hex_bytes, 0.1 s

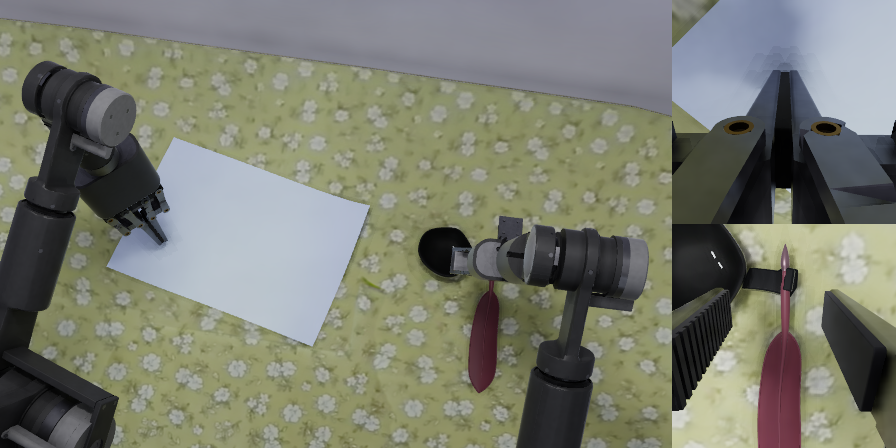R 198 1137 442, 4 94 33, 99 1 -13, 49. L -235 1167 503, 16 99 -4, 85 -12 52, 0. Camera 1197, 0 91 40, 100 0 0

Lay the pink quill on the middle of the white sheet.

7FD7FC8078008008005B9800800800800800800FFF
